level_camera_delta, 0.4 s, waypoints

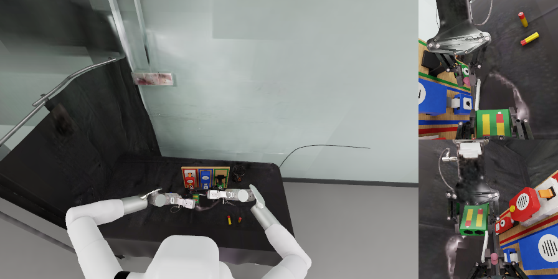R 0 1025 524, -77 55 34, 3 -50 87, 11. L -66 1059 506, 74 59 30, -8 53 -84, 52. Camera 1186, 1 74 68, 100 -1 0

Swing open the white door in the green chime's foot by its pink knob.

R494490508502498500489 L507501489499505501484
